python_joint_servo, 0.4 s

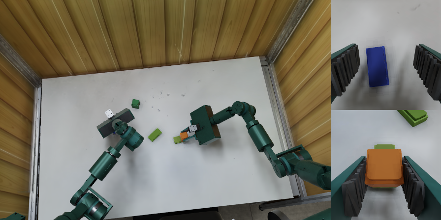R joints -70 87 90 -55 49 76 -97, 408 -77 43, -11 68 -72, 99 15 -1, 32. L joints 53 106 -67 -52 26 83 -73, 512 246 73, 44 25 -86, 48 -88 -1, 58. Camera 47 33 1385, 35 -2 -94, -11 -99 -2
right.servo_j([-1.229, 1.512, 1.573, -0.965, 0.863, 1.330, -1.700])
right.gripper.move(0.032)
left.servo_j([0.932, 1.848, -1.168, -0.916, 0.462, 1.441, -1.273])
left.gripper.move(0.058)

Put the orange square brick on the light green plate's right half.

right.gripper.move(0.000)
left.servo_j([0.938, 1.874, -1.219, -0.821, 0.569, 1.406, -1.429])
